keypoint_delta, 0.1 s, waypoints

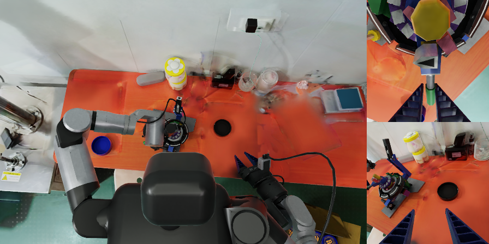R 242 1030 188, -43 39 81, 90 29 33, 50. L -143 1121 280, -11 99 12, 33 15 -93, 20. Camera 1244, 0 95 31, 100 0 0

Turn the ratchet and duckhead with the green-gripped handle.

R500501500495498499504501502 L499499503497500506502500499
